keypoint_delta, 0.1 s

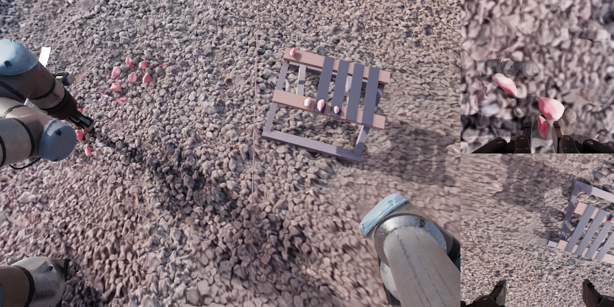R 523 346 332, -4 88 47, -100 -1 -5, 87. L -425 740 355, 0 100 0, -89 0 45, 27. Camera 764, 1 94 34, 100 -1 0

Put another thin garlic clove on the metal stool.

R500500500504500500496500500 L500503501524499486476499510
